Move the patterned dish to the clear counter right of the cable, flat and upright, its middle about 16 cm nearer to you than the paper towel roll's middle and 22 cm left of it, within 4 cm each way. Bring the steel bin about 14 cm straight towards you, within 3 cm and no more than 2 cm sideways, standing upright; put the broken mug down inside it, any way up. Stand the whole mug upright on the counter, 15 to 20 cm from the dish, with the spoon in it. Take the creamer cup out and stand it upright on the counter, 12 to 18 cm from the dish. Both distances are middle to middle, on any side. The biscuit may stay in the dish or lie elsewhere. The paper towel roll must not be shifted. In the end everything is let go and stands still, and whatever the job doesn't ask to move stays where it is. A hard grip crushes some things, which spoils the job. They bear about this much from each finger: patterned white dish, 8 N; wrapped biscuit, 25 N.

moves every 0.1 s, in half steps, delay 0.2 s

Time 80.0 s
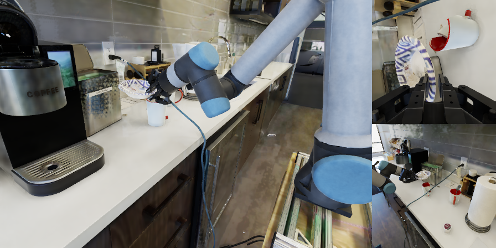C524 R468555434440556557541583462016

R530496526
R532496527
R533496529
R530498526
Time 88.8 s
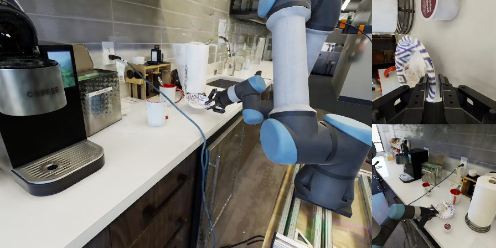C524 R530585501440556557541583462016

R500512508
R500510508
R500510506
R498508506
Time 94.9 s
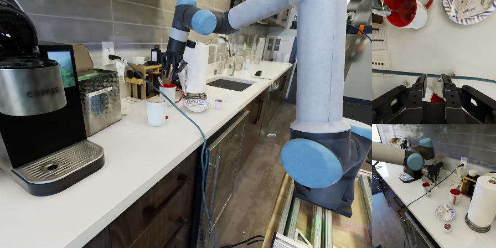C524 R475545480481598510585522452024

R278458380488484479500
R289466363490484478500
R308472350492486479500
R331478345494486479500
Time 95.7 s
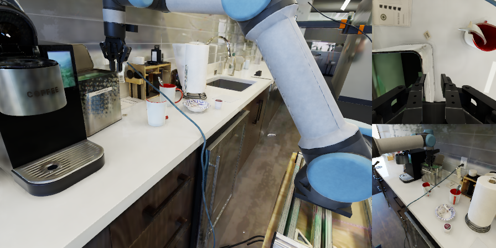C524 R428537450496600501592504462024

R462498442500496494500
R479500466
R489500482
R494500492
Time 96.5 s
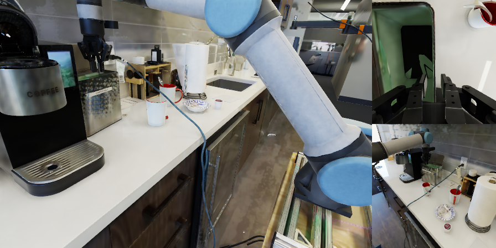C524 R420537439500600500593500464024

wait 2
R502510501500500500506
R502520501500498500506
R502526501500498500506
R502528501500498500506
R502526501
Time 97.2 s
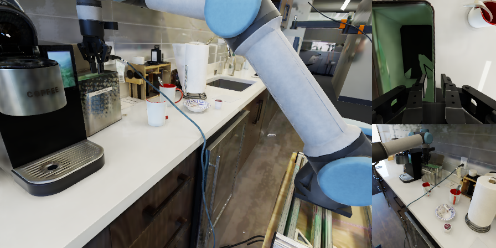C524 R420538439501600500594499465030

R502522501
R502518501
R502516501
R502514501
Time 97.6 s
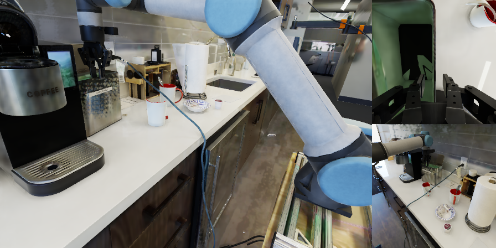C524 R420542439501600500594499465030

R502512501
R502510501
R502508501
R502506501
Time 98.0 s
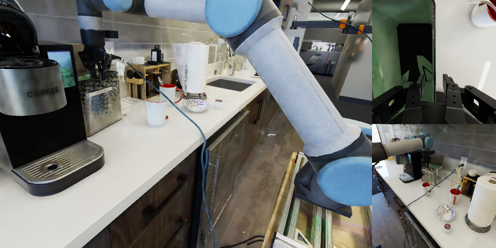C524 R420545439501600500594499465030

R504506501
R504504501
R502502501
R502502501
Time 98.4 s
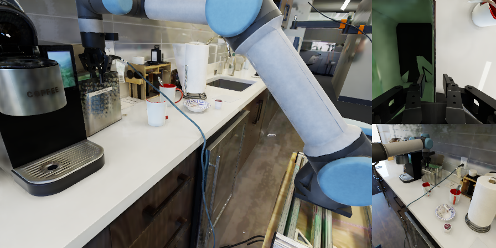C524 R420547439501600500594499465030

R502500501
R502500501
R502500501
R502500501
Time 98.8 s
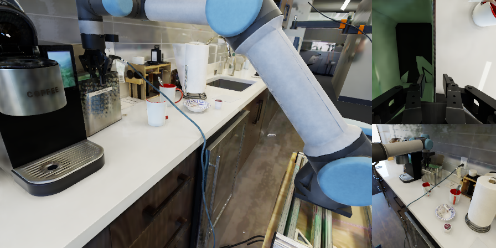C524 R420548439501600500594499465030

R502500501
R502500501
R502500501
R502500501
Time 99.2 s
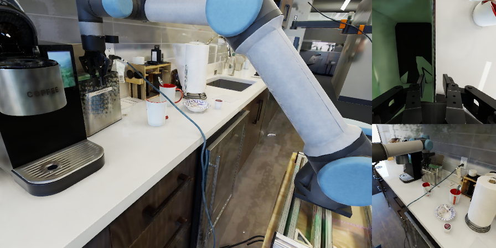C524 R420549439501600500594499465030

R502500501
hold
R502496501
R502494501
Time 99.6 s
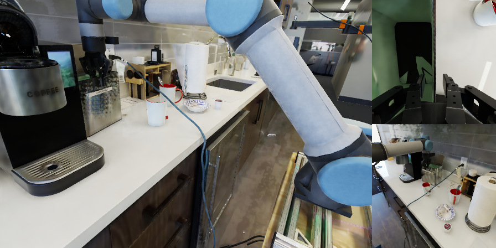C524 R420550439501600500594499465030

R502492501
R502492501
R502494501
hold
hold
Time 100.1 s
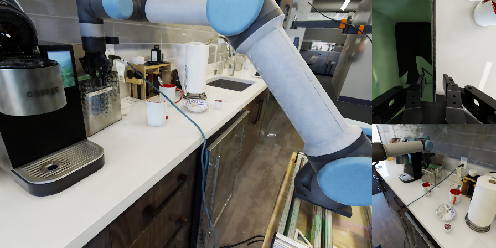C524 R420549439501600500594499465030

hold
hold
hold
R500502500500500500470
R502502501500500500470
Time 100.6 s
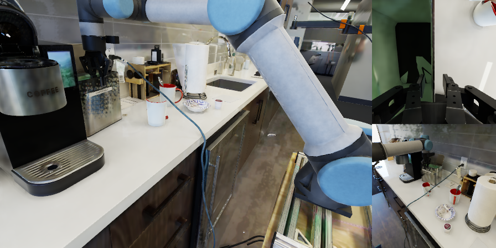C524 R420549439501600500594500465030

R502502501500500500470
hold
R513500493500500500484
R521500488
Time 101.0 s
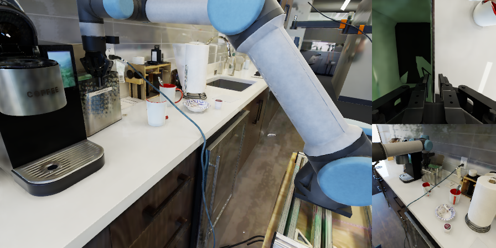C524 R420549439501600500594499465004

R531500482
R536500478
R539500475
R537498476
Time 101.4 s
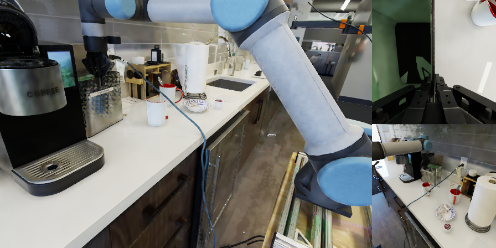C524 R423549438501600500594500465004

R539498475
R539498475
R540498473
R540498473
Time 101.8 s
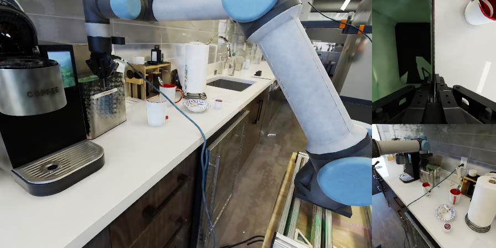C524 R427549435501600500594499465004

R541498471
R541498471
R536498473
R536498473
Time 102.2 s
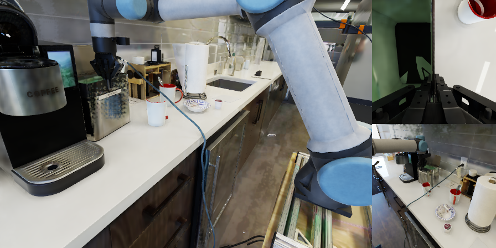C524 R432549432501600500594499465004

R536498473
R538498472
R538498472
R536498471
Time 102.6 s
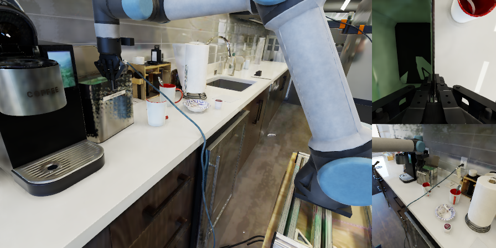C524 R437549429501600500594499465004

R534496473
R531496474
R526496477
R523496480
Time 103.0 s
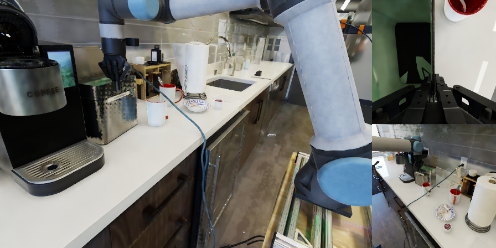C524 R442549427501600500594499465004

R521496481
R518496483
R518496483
R516496484
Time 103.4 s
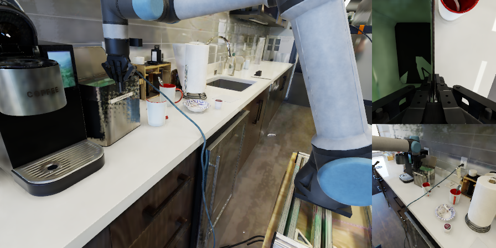C524 R445549425501600500594499465004

R513496485
R510496487
R510496487
R508496488
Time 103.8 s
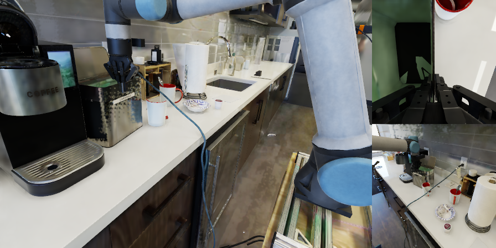C524 R447549424501600500594499465004

R508496488
R507496490
R505496489
R505496491
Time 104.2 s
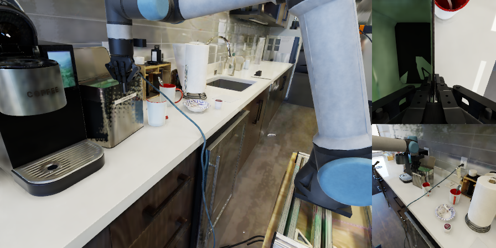C524 R448549423501600500594499465004

R505496491
R505496491
R505496491
R505496491
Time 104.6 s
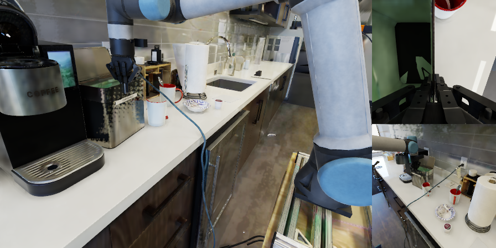C524 R449549422501600500594499465004

R505496491
R505496491
R505496491
R505496491
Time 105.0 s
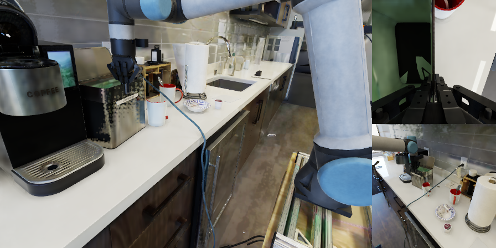C524 R450549422501600500594499465004

R502496492
R500496494
R498496493
R497496495
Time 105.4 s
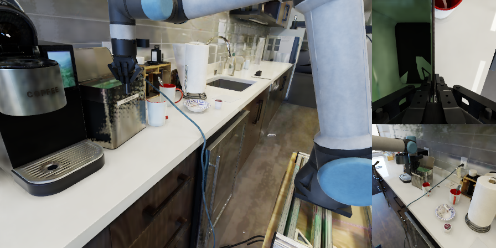C524 R451549421501600500594499465004

R497496495
R497496495
R499498496
hold
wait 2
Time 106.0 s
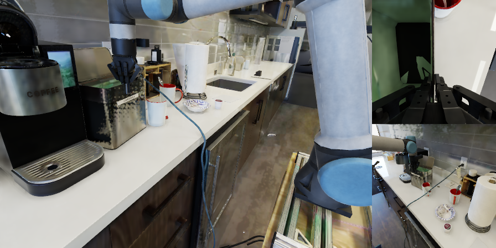C524 R451549420501600500594499465004

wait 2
R499498502500500500522
R499496502500500500522
R499468502500500500522
R499440502500500500522
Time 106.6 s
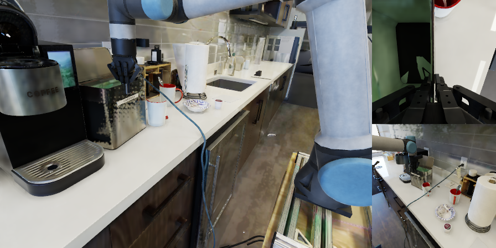C524 R451549420501600500594499465004

R513412506499506502511
R526394512499510502500
R557390524501520503500
R584392534503528505500
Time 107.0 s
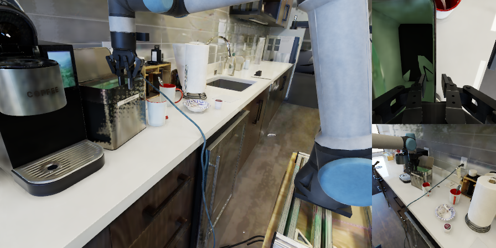C524 R451541420500600501593500465026

R594404540503532505500
R598418541503534505500
R576444532501526503500
R552468520500518500500
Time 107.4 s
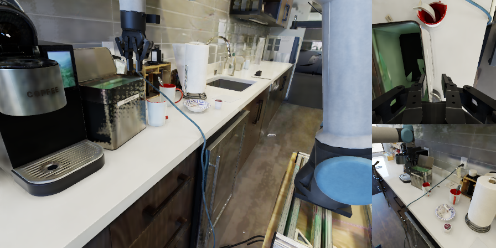C524 R460527424497600502589503454026

R532486512500510500500
R517498507
R511504505
R507506504
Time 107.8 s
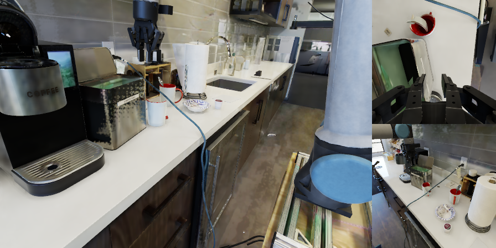C524 R466523426496600503585505448026

R503506503
R501506503
R500504500
hold
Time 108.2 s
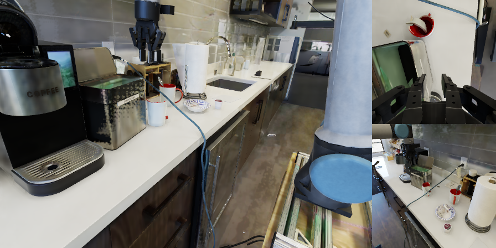C524 R467523427496600503585505448026

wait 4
R500518513500502500500
R507562544500510500500
R522622584501520503500
R542678620503530505500
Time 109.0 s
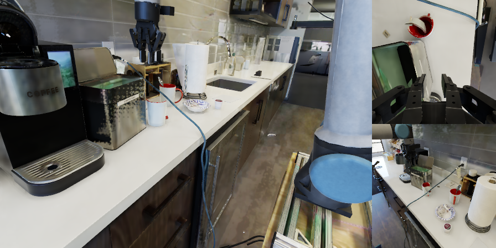C524 R467525428497600503585504447026

R564712637504536508500
R556672610505530506500
R564662597505528506500
R555626572503522505500
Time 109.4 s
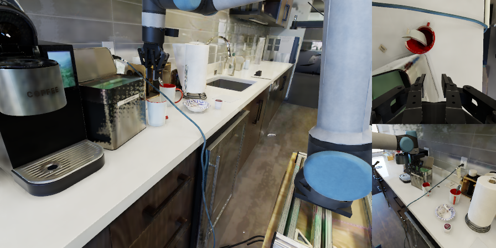C524 R472546442496600504578506437026

R541588549501516503500
R528556530501510503500
R516530517
R508514509
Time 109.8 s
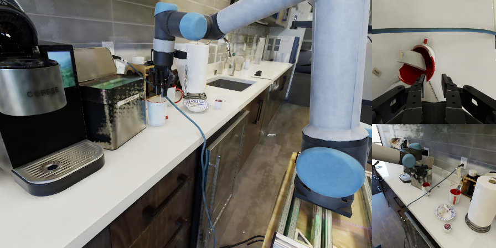C524 R478560449495600506572508431026

R503506505
hold
hold
hold
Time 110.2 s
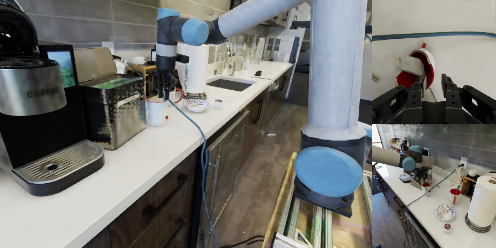C524 R479561450494600506571508430026

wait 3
R497520501
R496558507
R495578509
R496570507
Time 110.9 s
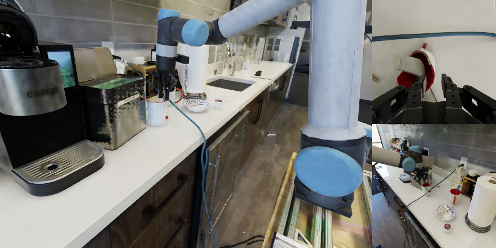C524 R479563451494600506571508430026

R498550506
R499528502
R500514500
R500508500
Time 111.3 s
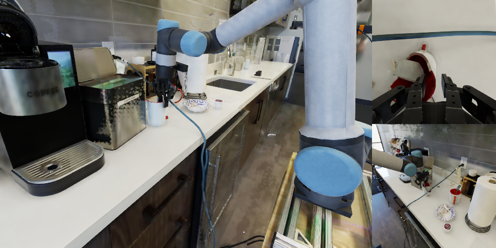C524 R478571452494600506571509430026

hold
hold
hold
hold
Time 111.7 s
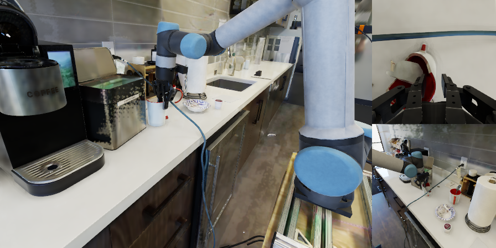C524 R478571452494600506571508430026

hold
hold
R500498500500500500474
R500498500500500500474
R500496500500500500474
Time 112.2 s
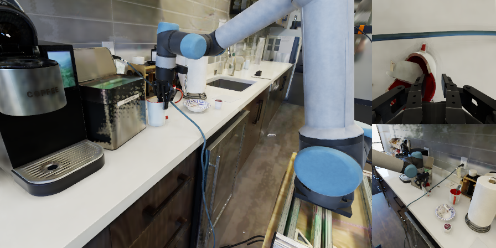C524 R478572452494600506571508430026

hold
R508486494500500500488
R516478490500500500493
R516442490500500500493
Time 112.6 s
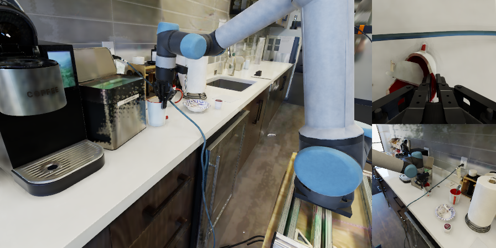C524 R478572452494600506571508430007

R513410492500500500493
R508374494
R504344499
R502324501501506503493
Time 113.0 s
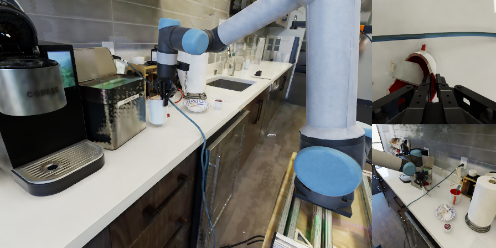C524 R480565450495600505571507430008

R499358502501506503493
R499352502501512504493
R499344502498526508493
R497326501497538510493
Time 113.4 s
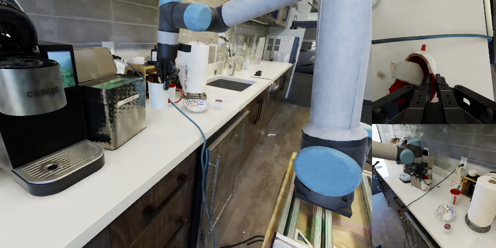C524 R480548450495600505570507429008

R497358501497534510493
R498362499497536510493
R500368500497536510493
R500398500498528508493
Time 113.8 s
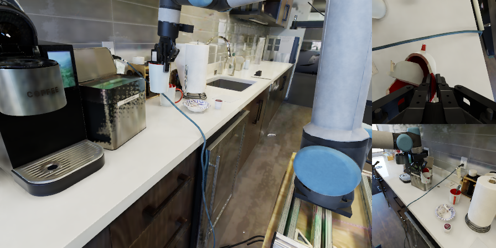C524 R480530450493600504560508420008

R500426500498520506493
R500452500499512504493
R500470500501506503493
R500480500
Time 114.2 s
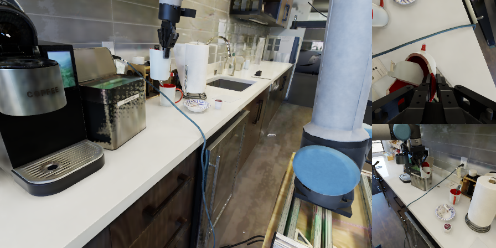C524 R480520450491600504551508414008

R500484500
R500488500
R500492500
R500496500
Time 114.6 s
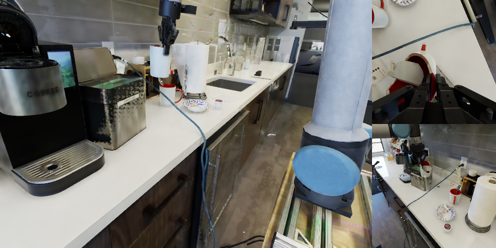C524 R480518450490599504549508413008

hold
hold
hold
hold
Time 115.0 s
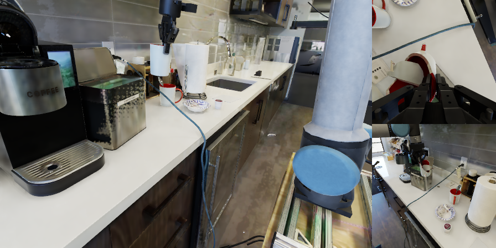C524 R480517450490599505549509413008

R498502499498502499493
R492502498499506502493
R485502495499514502493
R476500490499522504493
R464500487498530506493
R453498481498538508493
R444498478498546508493
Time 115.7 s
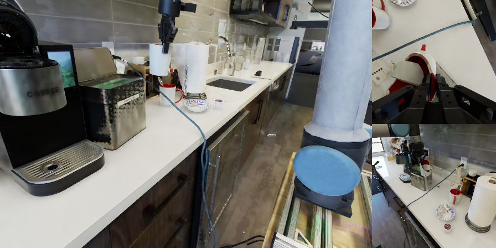C524 R478517449489599505543510410008

R435496473497554510493
R428496469496560511493
R423494464494564513493
R420494460493568515493
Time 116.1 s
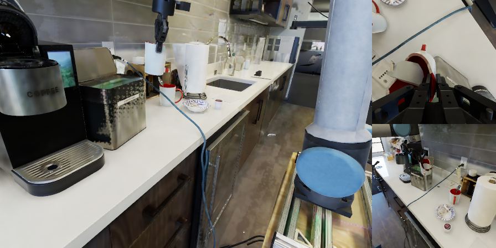C524 R472516447487599507524510404008

R417494457493572515493
R414494452491572516493
R413494450490574518493
R414494448490574518493
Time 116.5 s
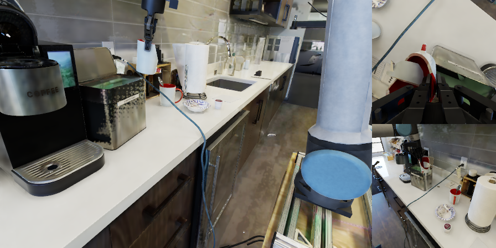C524 R462515442483598509495508400008

R416494447488572517493
R419494445488570517493
R424496447486566517493
R428496448486560517493
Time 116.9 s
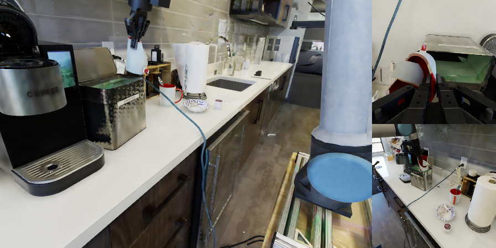C524 R452514435479597511465503406008

R435498453487556515493
R442498457490548513493
R451500462490542512493
R460500469491534510493
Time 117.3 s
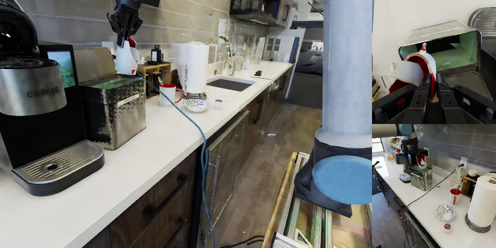C524 R444513429475596512443495418008

R472502477494524506493
R481502486496516505493
R488504492497508501493
R493504496
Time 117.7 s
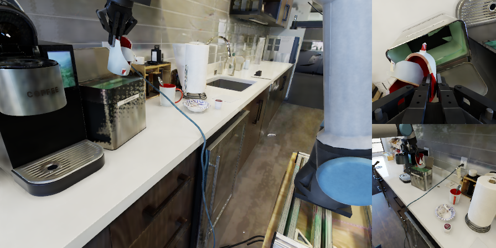C524 R440512426473595512433490427008

R494506498
R496506499
R498506499
R498504499
